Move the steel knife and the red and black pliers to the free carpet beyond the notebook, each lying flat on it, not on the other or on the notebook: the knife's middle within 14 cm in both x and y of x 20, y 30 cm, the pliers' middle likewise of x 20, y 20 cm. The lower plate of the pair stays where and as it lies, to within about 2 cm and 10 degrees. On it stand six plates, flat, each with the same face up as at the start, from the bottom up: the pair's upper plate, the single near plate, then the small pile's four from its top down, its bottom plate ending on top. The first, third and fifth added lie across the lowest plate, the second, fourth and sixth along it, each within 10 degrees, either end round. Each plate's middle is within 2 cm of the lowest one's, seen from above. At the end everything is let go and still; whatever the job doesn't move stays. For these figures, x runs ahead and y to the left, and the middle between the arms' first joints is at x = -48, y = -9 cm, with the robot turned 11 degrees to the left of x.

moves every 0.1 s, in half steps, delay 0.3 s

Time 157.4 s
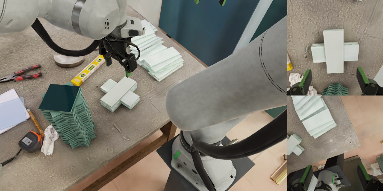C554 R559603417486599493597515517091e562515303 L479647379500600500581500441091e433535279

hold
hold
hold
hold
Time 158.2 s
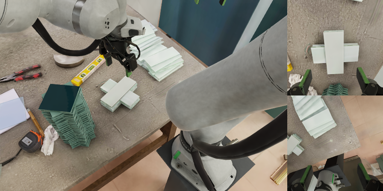C554 R559603417486599493597515517091e562515303 L479648380500600499581500442091e433536280

hold
hold
hold
hold
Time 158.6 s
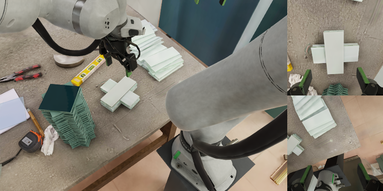C554 R559603417486599493597515517091e562515303 L479648380500600499581500442091e433536280

hold
hold
hold
hold
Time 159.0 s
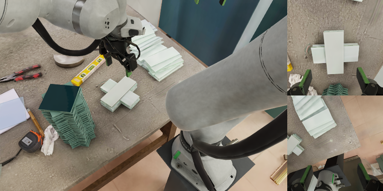C554 R559603417486599493597515517091e562515303 L479648380500600499581500442091e433536280

done
